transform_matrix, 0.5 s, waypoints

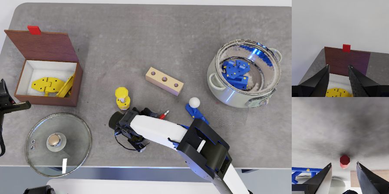R 303 -56 22, 50 -50 -71, 70 72 -2, 34. L 255 351 376, 95 20 -22, 21 -98 0, 26. Camera 2 1 882, 41 0 -91, 1 -100 1
right matrix: -0.517 0.698 0.496 0.303 0.488 0.716 -0.500 -0.056 -0.704 -0.017 -0.710 0.022; gripper: 0.034
left matrix: 0.219 0.209 0.953 0.255 0.043 -0.978 0.205 0.351 0.975 -0.004 -0.223 0.376; gripper: 0.026

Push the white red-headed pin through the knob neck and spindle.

right matrix: -0.516 0.696 0.500 0.310 0.489 0.718 -0.495 -0.062 -0.704 -0.011 -0.710 0.012; gripper: 0.033
left matrix: 0.222 0.209 0.952 0.255 0.043 -0.978 0.205 0.351 0.974 -0.005 -0.226 0.376
